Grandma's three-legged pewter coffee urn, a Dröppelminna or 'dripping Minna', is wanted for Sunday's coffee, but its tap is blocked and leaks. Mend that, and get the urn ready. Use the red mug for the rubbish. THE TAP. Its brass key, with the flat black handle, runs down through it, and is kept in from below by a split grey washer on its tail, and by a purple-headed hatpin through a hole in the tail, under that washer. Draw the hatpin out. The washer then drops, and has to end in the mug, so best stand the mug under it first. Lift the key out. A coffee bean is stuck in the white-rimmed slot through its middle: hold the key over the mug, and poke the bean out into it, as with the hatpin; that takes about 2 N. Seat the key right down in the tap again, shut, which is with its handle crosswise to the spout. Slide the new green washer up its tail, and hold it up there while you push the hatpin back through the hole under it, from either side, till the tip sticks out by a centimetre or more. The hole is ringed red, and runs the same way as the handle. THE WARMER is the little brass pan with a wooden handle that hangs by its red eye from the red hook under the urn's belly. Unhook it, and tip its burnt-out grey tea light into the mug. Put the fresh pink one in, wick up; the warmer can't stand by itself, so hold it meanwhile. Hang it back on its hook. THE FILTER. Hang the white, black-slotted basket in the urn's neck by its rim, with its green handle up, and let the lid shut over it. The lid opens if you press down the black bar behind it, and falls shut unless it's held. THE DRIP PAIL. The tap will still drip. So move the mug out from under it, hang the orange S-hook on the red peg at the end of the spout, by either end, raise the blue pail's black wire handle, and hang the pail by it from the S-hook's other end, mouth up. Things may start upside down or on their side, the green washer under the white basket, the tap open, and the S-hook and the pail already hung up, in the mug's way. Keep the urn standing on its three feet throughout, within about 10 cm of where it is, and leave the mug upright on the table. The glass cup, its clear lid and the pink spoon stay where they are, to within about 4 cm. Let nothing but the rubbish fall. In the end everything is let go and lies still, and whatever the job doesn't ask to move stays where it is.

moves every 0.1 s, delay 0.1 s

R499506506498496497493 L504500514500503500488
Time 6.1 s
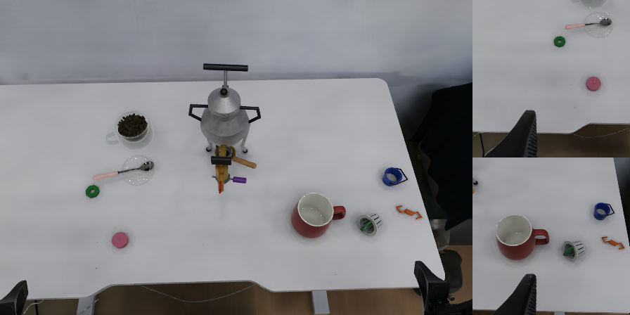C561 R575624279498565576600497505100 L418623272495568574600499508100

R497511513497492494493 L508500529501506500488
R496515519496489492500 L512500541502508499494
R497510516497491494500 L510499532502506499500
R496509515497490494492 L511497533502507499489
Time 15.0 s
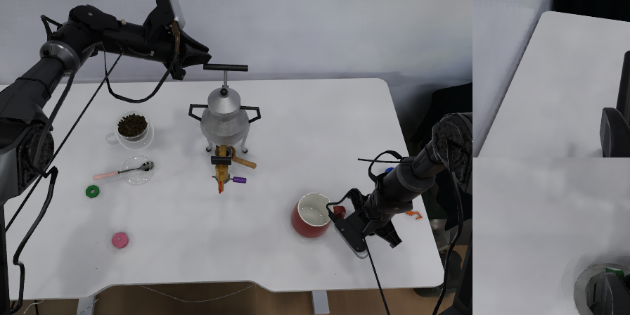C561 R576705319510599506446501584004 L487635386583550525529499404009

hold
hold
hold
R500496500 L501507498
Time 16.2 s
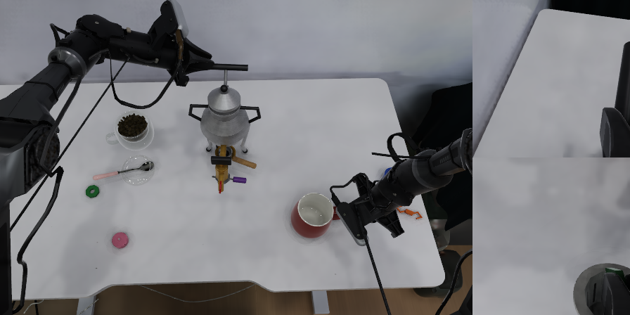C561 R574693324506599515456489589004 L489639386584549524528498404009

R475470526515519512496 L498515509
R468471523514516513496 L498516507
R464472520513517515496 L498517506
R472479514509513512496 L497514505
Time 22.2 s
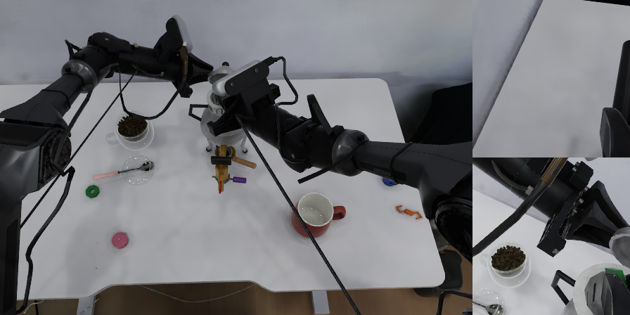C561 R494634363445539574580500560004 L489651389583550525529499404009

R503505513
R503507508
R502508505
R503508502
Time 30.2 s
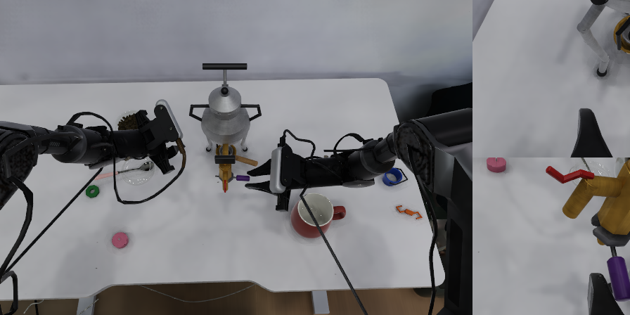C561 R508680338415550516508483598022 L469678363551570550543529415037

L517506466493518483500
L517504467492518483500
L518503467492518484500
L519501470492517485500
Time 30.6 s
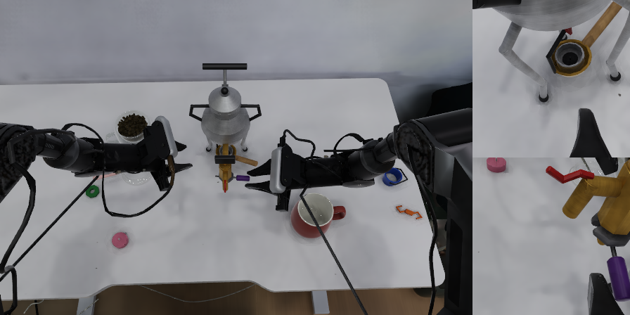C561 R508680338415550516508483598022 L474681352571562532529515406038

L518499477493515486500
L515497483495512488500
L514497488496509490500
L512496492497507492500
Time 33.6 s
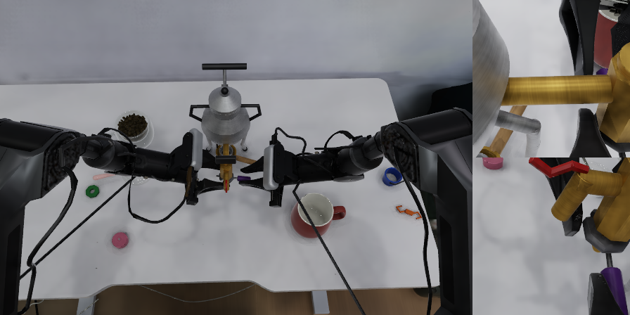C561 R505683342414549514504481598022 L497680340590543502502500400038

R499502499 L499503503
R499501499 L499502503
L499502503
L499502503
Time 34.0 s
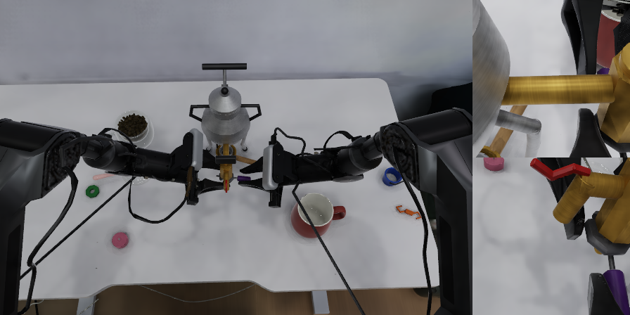C561 R504683341414549513505482598022 L497681340590543502503499400038

R500501500500500499477 L499501502500499500461
R501501500500500499477 L500501501500499500462
R501500500500500499489 L500501500500500500469
R501500501500500499489 L499501500500500500469
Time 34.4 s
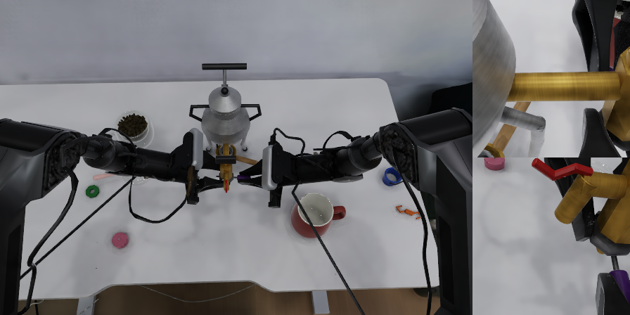C561 R504683341414550513505482598012 L497681341590544503504499400031

R501501501500500499489 L500501500500500500469
R501500501
hold
R505501500
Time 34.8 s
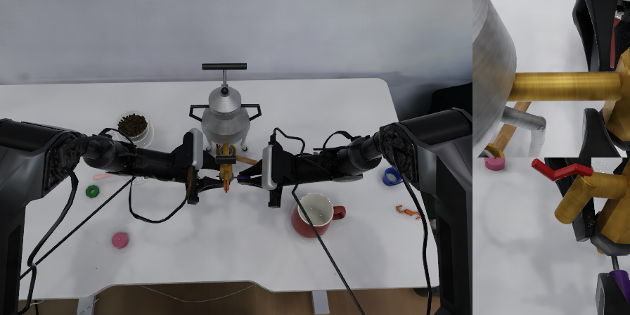C561 R504683341414550513504482598011 L497681341590544503504499400031

R509502501
R516503500
R523505500
R520504499
R520504499
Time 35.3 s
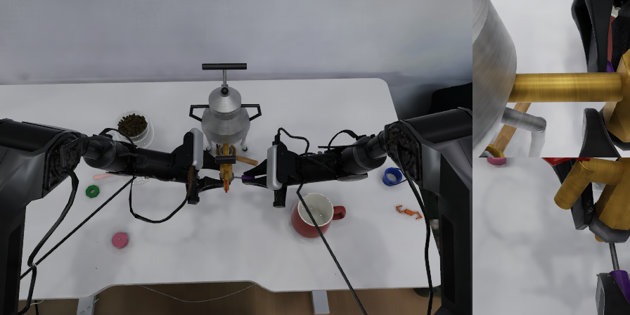C561 R507683341414550512503482598011 L497681341590543504504499400031

R519504498
R519504498
R515503499
R511502497
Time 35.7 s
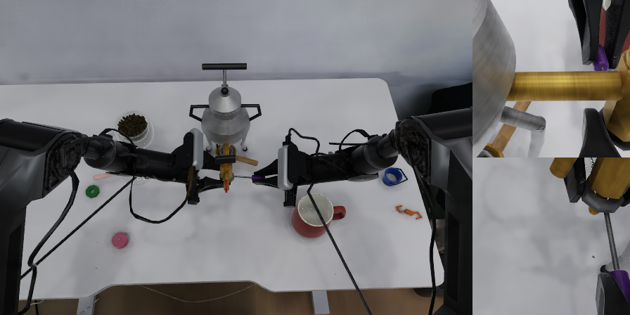C561 R513684342415551513504482598011 L497681341590543503504499400031

R508502496
R508502495 L499498500
R509502494
R509502494
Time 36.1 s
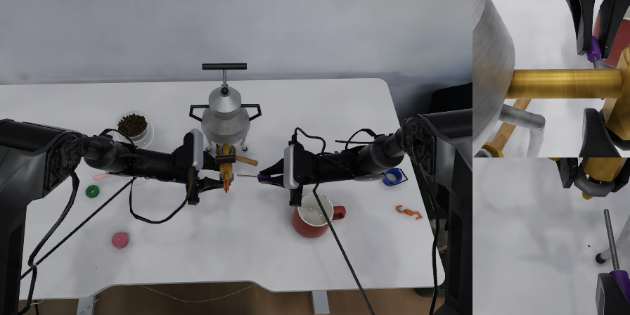C561 R516685342416552514505481598011 L497682341590544503504499400031

R507501494
R503499494499499503490
R500498494499499503490
R499498494499499503490
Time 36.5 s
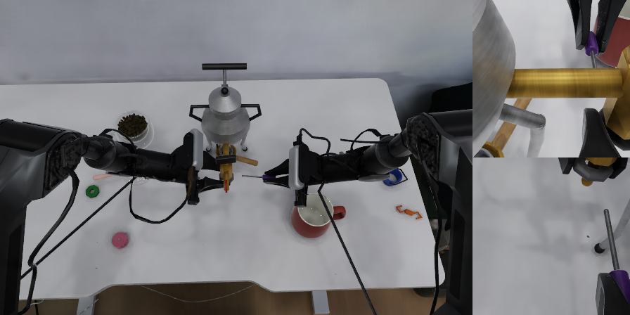C561 R519686343416553514505481598011 L497682341590544504504499400031

R499498494499499503490
R499498494499499503490
R499498495500499503490
R499499497
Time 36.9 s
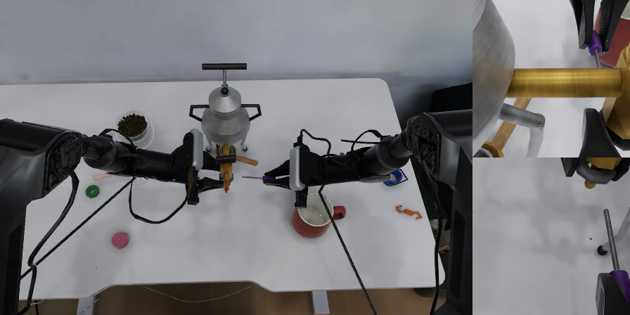C561 R518686342415551513505482598011 L497681341590544503504499400031

hold
hold
hold
hold
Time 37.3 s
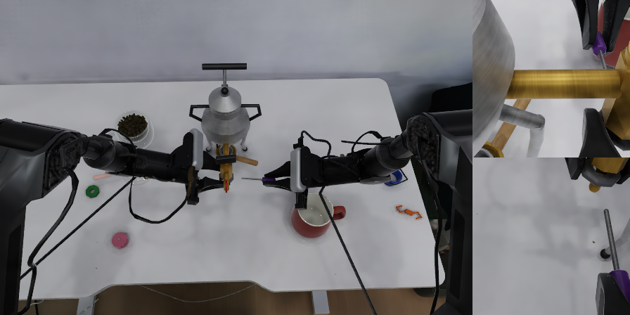C561 R518685341414550513504482598011 L497681341590544503504499400031

R504499495502503493490 L500508500
R507498490504505485490 L500516501
R511498489507507479490 L500523501
R511497491509507477490 L501526502
R513497493509507477490 L501519502
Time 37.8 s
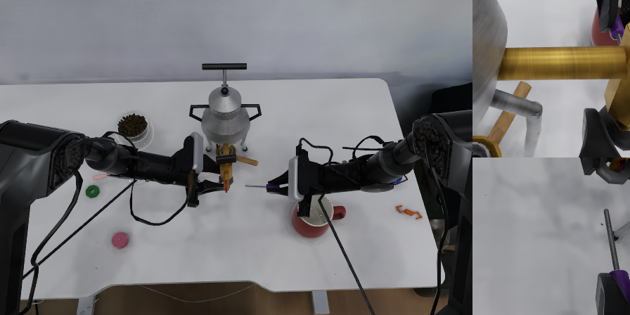C561 R521686336423562518505478597011 L496686341590544503504499400031

R515498492508508476490 L501510502
R517497492507508476490 L501503503
R518497492507507476490 L502501504
R519495493505506477490 L487501504
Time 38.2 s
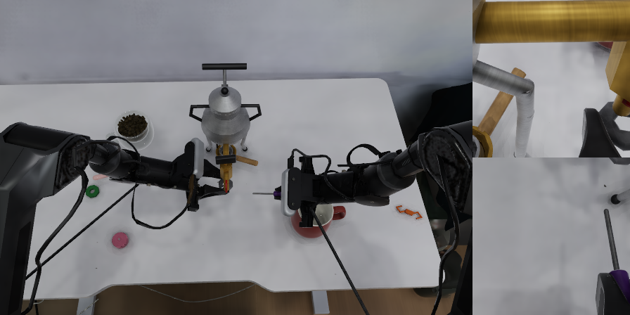C561 R525685332443577528504469595012 L496689340589545502503499400031

R519494493504506478490 L472502503
R515493495503505483490 L469502502
R516492496501504484490 L475489502500500500490
R517490496500503484490 L483474505501500500490
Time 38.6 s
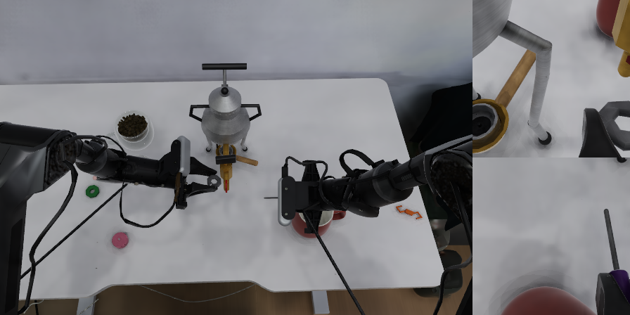C561 R530684329462586534501463593012 L488689342590544505506499400031

R519489495499503484490 L488462508502501499490
R513491497500502488490 L492471507
R514488498498502489490 L495470504500500499490
R517484499496501488490 L496466503501500500490
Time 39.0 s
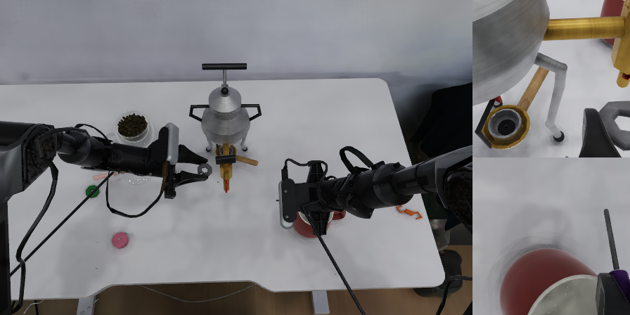C561 R536682327477591534496465593012 L484679345590543506505503400031

R520480500494501486490 L496458503
R513484500496500490490 L497470502500499499490
R515482500494500492490 L502470498500500499490
R520479501492500492490 L506467496500500500490
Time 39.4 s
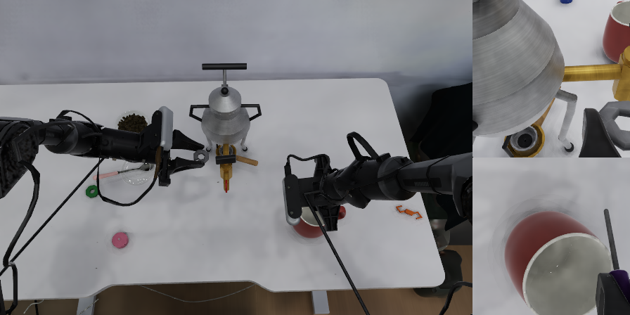C561 R541678327489595529492470595012 L483668347590543507505506400031

R524475502489499490490 L508460496501500500490
R518480500492500493490 L508471496
R525476500488498492490 L521469493501500501490
R533469501485497491490 L533463490501501502490
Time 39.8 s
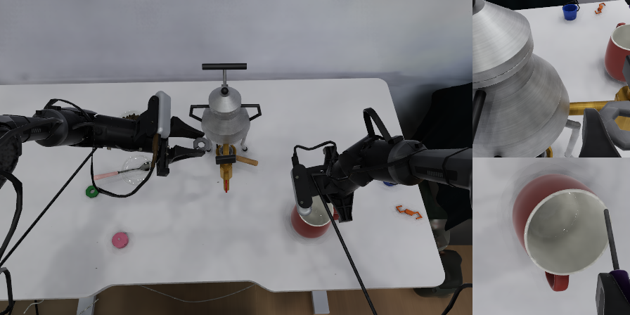C561 R548673328498598520487480597012 L485656347590542509506508401031

R542461501481496490490 L547459489502501502490
R545458498479496489490 L555460491503500502490
R530470496485497493490 L553470497503499502490
R515483495491498497490 L548477502503498502490
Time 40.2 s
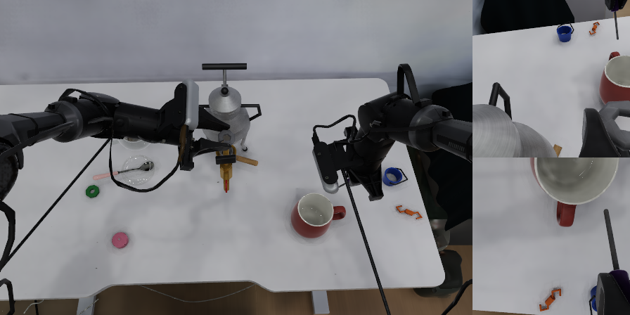C561 R561663330509600502483499598012 L500644343590544507503511401031

R504493495495500499490 L544481505503497501490
R500495497 L530487505502497501490
R499496497 L530496507501497501490
R499496497 L535505509500496502490
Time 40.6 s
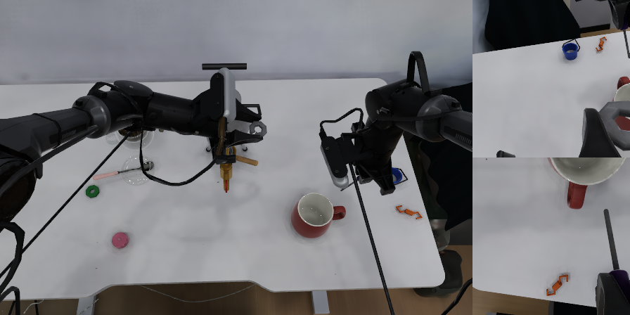C561 R563661330510599498481504598012 L513638344589545510503515401031

R499497498 L541510511500496503490
R499498499 L540520508498496502490
L536528506497496502490
L533533505497496501490
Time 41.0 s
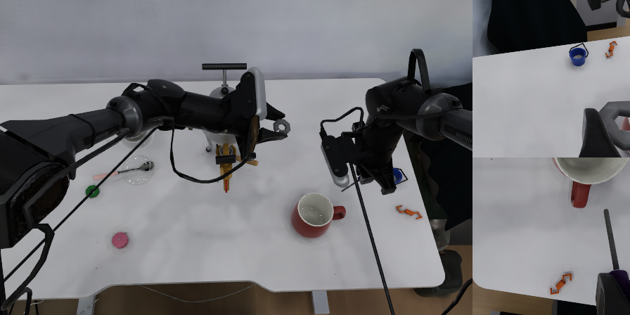C561 R563660329511599497482505598012 L524642346588547511505515401031

L523523505498496500490
L521523500498496500490
L521526497498496499490
L524532493497496499490
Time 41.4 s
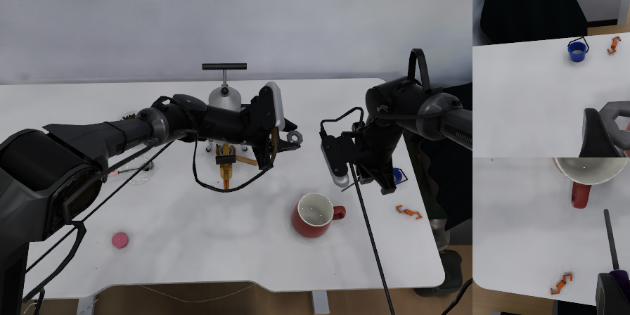C561 R563660329511599496482506598012 L531652346587548512508511401031

L518525494498497500490
L516524491498497500490
L516526487498497500490
L518532482497496500490
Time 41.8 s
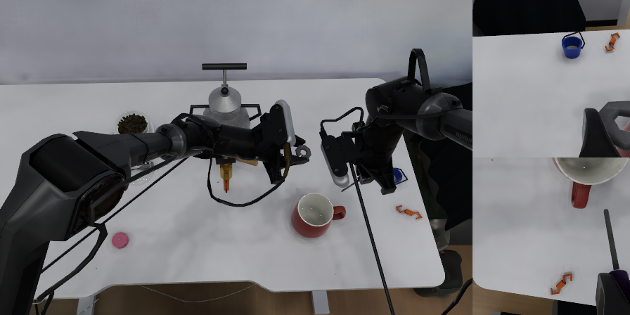C561 R563660329511599496482506598012 L537661344587548513511508401031

L513528484497497501490
L511529482497498501490
L511530479497498501490
L512533476497497501490
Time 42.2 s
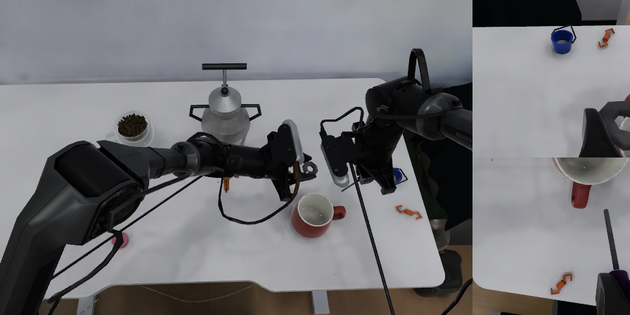C561 R563660329511599496482506598012 L541669338587548514513505401031

L510527479497498501490
L508524482498498501490
L506521485
L506519486498499501490
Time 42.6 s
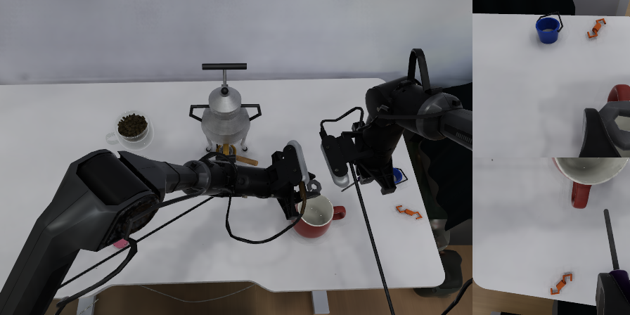C561 R563660329511599496482506598012 L544677332586549514515502401031

L505517486
L505514487
L505512489498500500490
L505510489
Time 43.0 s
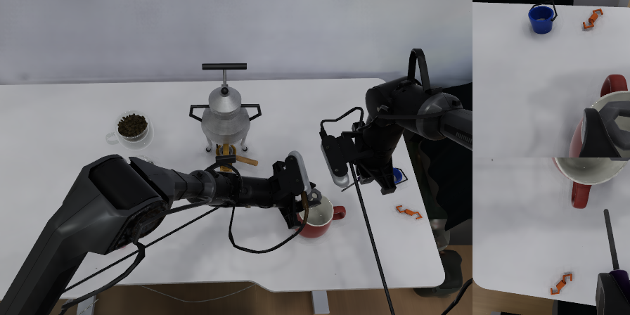C561 R563660329511599496482506598012 L544682329586550515516501401031

L505509489
L505509489499500500490
L504509489
L503507490
